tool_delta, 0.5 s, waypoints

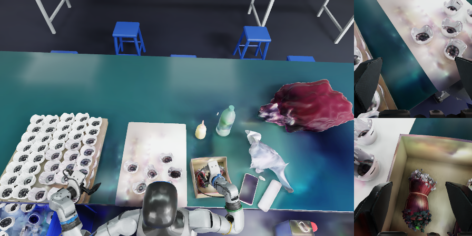R 175 1069 404, -33 68 66, 93 13 33, 61. L -360 948 321, 44 57 69, 85 -2 -52, 82. Camera 1180, 2 82 57, 100 -2 0

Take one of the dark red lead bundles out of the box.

R450504556496472512499
